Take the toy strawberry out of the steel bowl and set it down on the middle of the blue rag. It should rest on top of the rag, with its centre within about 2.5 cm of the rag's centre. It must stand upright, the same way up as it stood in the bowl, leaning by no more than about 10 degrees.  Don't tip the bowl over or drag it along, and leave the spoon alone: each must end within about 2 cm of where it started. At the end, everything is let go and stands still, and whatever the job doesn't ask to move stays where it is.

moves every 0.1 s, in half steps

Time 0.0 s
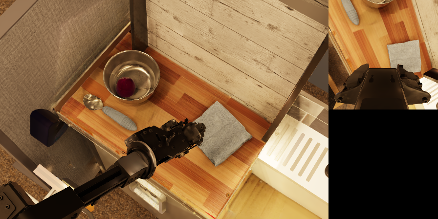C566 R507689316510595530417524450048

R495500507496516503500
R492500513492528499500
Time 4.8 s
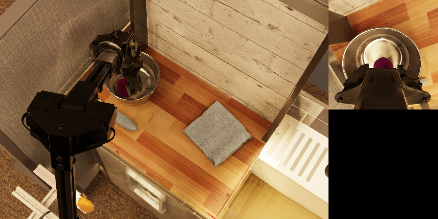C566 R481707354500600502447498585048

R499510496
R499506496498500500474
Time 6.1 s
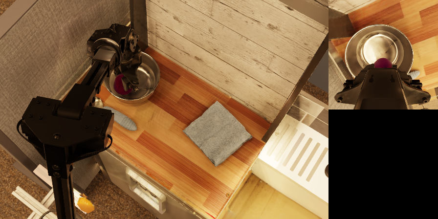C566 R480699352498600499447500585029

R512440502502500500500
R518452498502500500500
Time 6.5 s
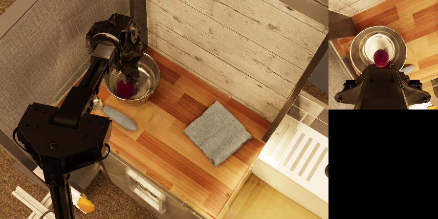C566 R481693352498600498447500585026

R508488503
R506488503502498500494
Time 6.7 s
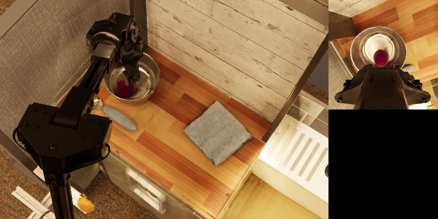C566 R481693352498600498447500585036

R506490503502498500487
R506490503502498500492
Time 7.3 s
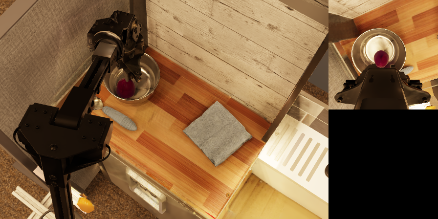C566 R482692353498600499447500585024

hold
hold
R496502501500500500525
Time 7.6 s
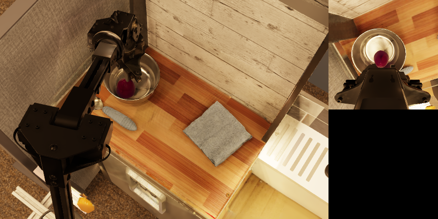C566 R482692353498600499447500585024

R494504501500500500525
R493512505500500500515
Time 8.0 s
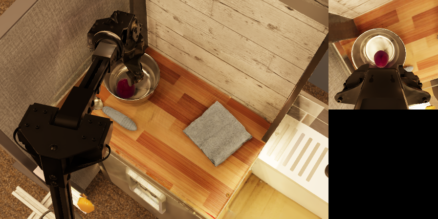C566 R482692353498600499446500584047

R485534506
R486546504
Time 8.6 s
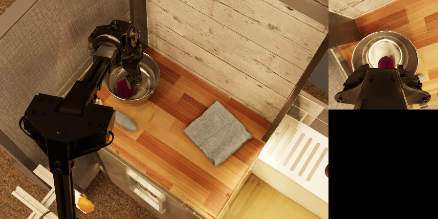C566 R481701356499600502446498584047

R493534495
R493532495
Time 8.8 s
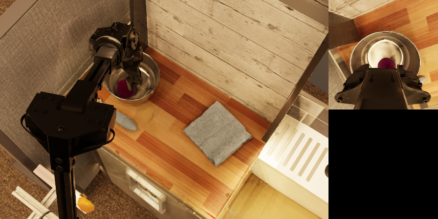C566 R481703356499600502446498584047

R493530495
R493524495
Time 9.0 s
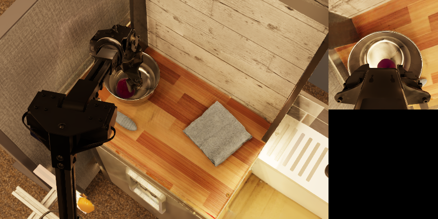C566 R481705356499600501446498584047

R493524495
R495526495
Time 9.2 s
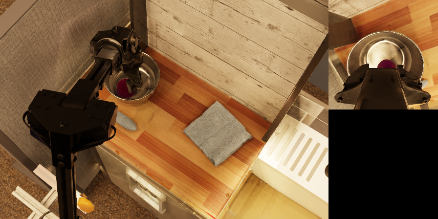C566 R481706356499600502446498584047

R495524495
R495520495
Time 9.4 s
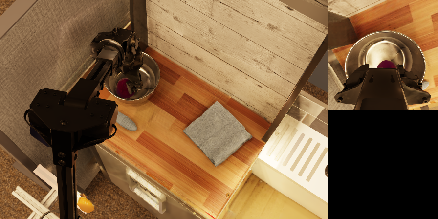C566 R481707356499600501446499584047

R495518495
R495514495
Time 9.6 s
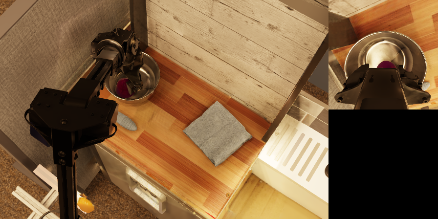C566 R481708356499600501446499584047

R495512495
R495512495
R495512495
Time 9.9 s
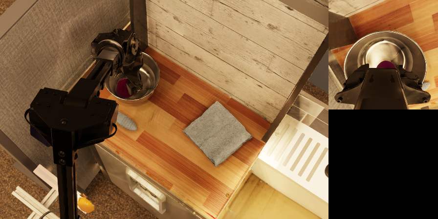C566 R481708356499600501446499584047

R495512495
R496508497
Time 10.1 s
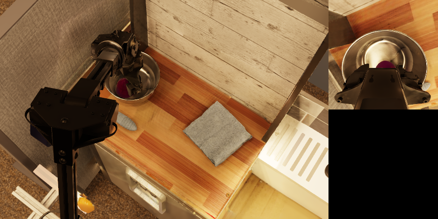C566 R480709355499600501446499584047

R498504498
hold
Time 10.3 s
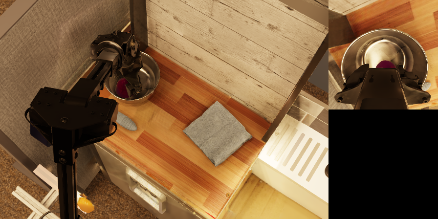C566 R480709355499600500446499584047

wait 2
R498506500
R496508499
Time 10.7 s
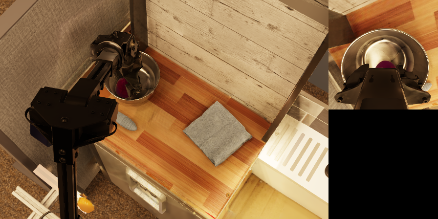C566 R480709355499600501446499584047

R496506499500500500475
R498502500500500500475
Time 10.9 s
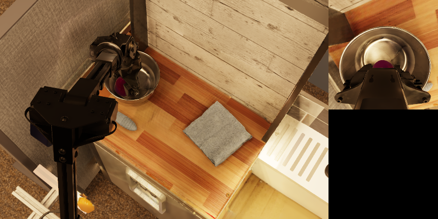C566 R480710355499600500446499584038

R500500500500500500485
R500500500500500500489
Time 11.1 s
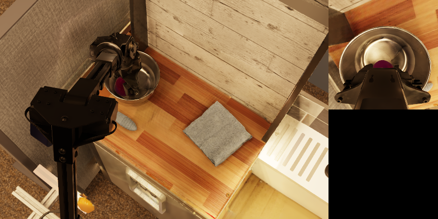C566 R480710355499600500446499584034

R500500500500500500489
R500500500500500500489
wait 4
R501484506506500499490
R502468512510500499490
R501452510508500499490
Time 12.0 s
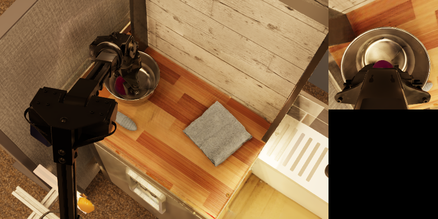C566 R480709355500600502446498584034

R501438506502500500490
R503432504
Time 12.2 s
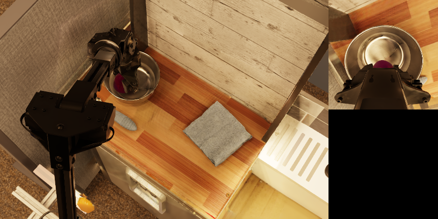C566 R479705354499600500446499584034

R504430503500500500490
R510438503500500500490
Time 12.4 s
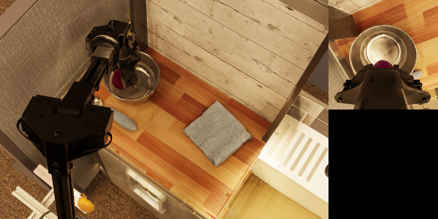C566 R479699354498600499446500584034

R518450498
R514470500
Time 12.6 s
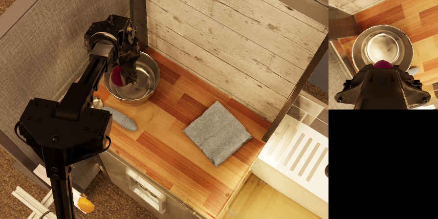C566 R480696354498600498446500584034

R510482503
R506486503
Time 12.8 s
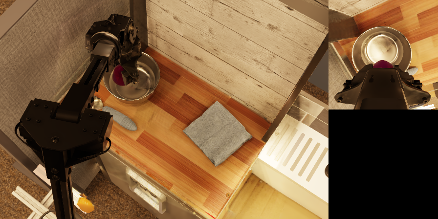C566 R480696354498600499447500585034

R506486501
R506488503
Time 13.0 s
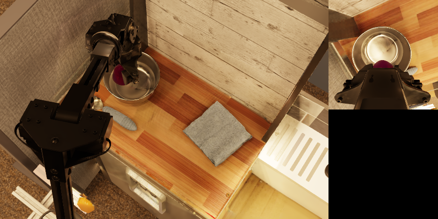C566 R480695354498600499447500585034

R504490503
R502494502
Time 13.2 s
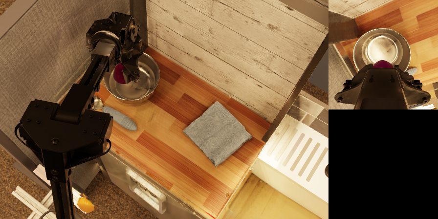C566 R481695354498600499447500585034

hold
hold
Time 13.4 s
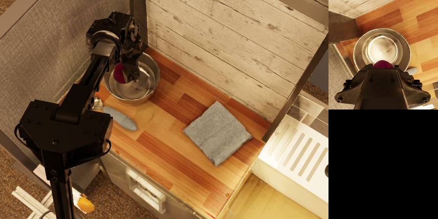C566 R481694354498600499447500585034

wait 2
R519500489500498500490
R536500479500494498490
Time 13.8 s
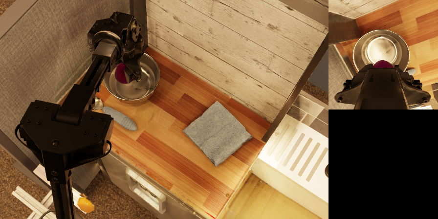C566 R483693354499600500445499583034

R554500468500496500490
R564500463500498500490
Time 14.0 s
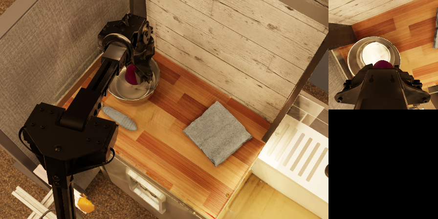C566 R488692351499600501443498582034

R554504464498500500490
R556504464498500500490
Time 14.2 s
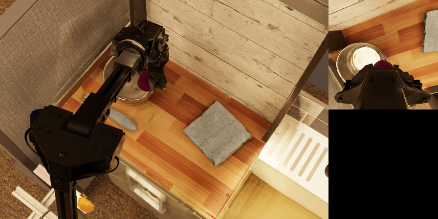C566 R494692348498600501442499582034

R559506462498496500490
R559506462
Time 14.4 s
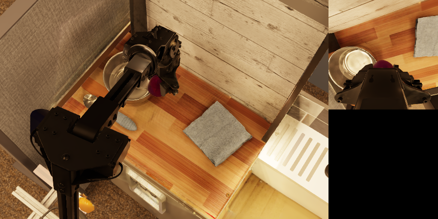C566 R500692345498600500440499580034

R563506461500500500490
R563508461500498500490
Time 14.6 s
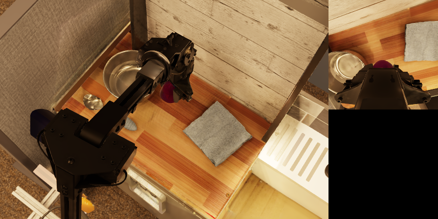C566 R504692342498600500439499579034

R561510461500498500490
R561514461
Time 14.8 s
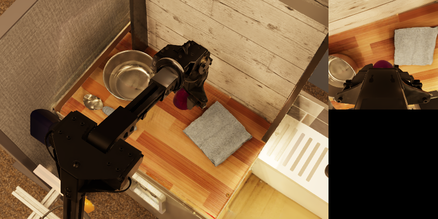C566 R512693338499600501438499578034

R561518461498498498490
R560518464
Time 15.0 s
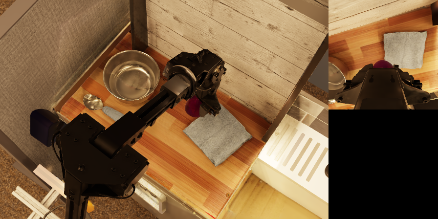C566 R517693334499600500437499578034

R554534464498498500490
R548546465
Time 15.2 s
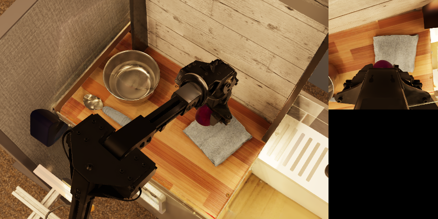C566 R522696331499600500436499577034

R540544470498498500490
R525532478
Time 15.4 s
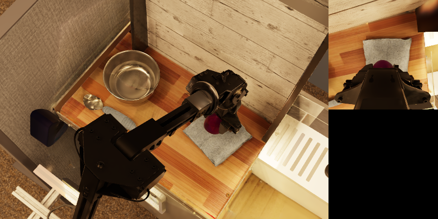C566 R526699328499600500435499576034

R511532488498498502490
R505536493
